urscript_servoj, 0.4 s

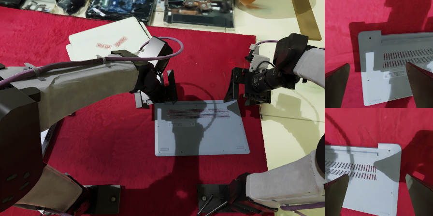R joints -19 99 63 -42 -19 -14, 308 -279 48, 29 23 -93, -2 -97 -25, 87. L joints -33 102 66 -32 1 -40, 299 -4 46, 30 -21 -93, 8 -97 24, 87. Camera 45 -4 555, 42 -1 -91, -1 -100 1
servoj([-0.3396, 1.7271, 1.0996, -0.7344, -0.3245, -0.2420]) # right
rq_move(0) # right
servoj([-0.5771, 1.7876, 1.1494, -0.5591, 0.0097, -0.6923]) # left
rq_move(0) # left

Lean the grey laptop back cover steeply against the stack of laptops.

servoj([-0.3413, 1.7668, 1.0218, -0.6276, -0.3228, -0.2432]) # right
servoj([-0.5985, 1.8590, 1.1131, -0.4623, 0.0035, -0.7112]) # left
